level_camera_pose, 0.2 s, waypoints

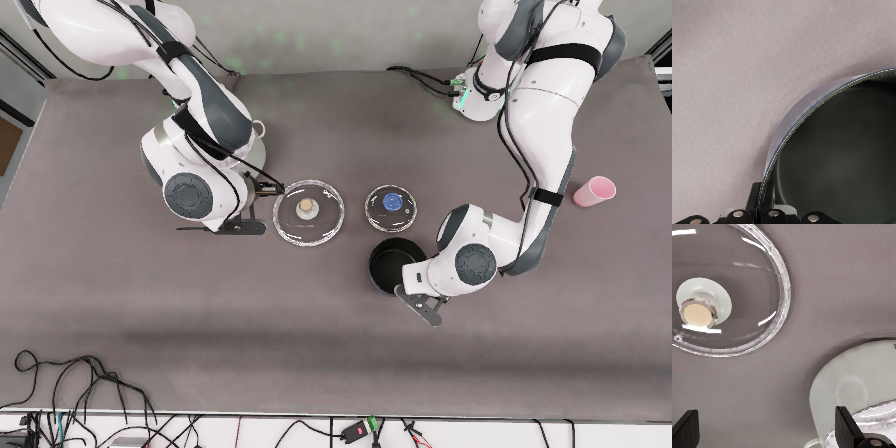R -229 693 357, 1 88 48, -100 0 1, 87. L 200 857 127, -4 100 5, -75 -6 66, 4. Camera 935, -4 94 35, 100 4 0
R443673339501588548400500501087 L550714282496600505425494566004

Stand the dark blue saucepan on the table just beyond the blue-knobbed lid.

R443673339501588547400500501087 L550719280495600505424493564040
